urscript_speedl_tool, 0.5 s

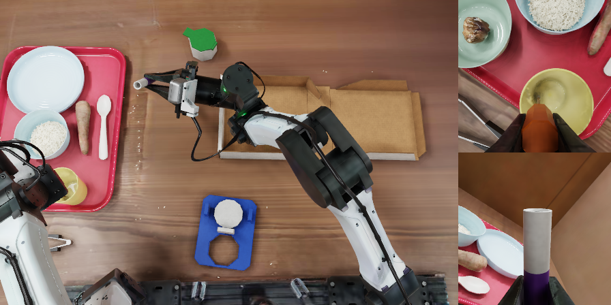R -164 742 374, -98 -10 14, 18 -61 77, 15. L -365 758 161, -25 90 35, 83 1 56, 18. Camera 905, -1 96 29, 100 1 0

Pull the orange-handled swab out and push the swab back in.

speedl(in_tool([0.000, 0.000, 0.000, 0.00, 0.00, 0.00]), a=5) # right
rq_move(255) # right
speedl(in_tool([0.008, 0.000, -0.003, 0.01, 0.01, -0.01]), a=5) # left
rq_move(255) # left
